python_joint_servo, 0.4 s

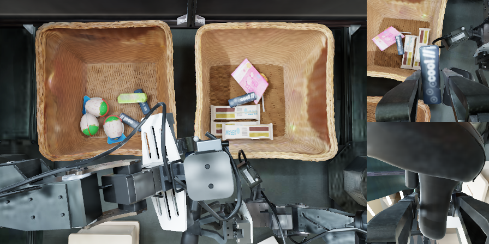R joints 8 -2 47 13 -45 82, -53 9 240, -1 100 -2, -1 -2 -100, 38. L joints 9 1 -14 3 61 -4, 82 -16 345, 13 -65 -75, -98 -19 -1, 23. Camera 115 20 801, 5 0 -100, 1 -100 0
right.servo_j([0.146, -0.038, 0.817, 0.219, -0.791, 1.430])
right.gripper.move(0.038)
left.servo_j([0.152, 0.018, -0.238, 0.045, 1.069, -0.063])
left.gripper.move(0.023)

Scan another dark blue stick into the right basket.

right.gripper.move(0.000)
left.servo_j([0.281, 0.157, -0.325, -0.057, 1.099, 0.109])
left.gripper.move(0.000)
